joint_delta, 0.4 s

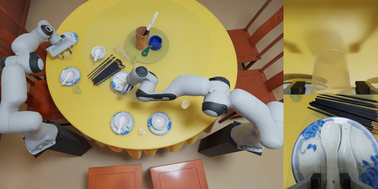R joints -4 66 2 -57 -3 147 47, 342 117 109, 17 38 -91, 91 -41 0, 26. L joints 52 68 3 -56 -30 82 15, 635 628 45, -55 -52 -65, 68 -73 0, 66. Camera -225 -5 1264, 39 2 -92, 1 -100 -1

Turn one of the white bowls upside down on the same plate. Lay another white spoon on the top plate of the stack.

R524418484442503458576501 L514523498571502459488501
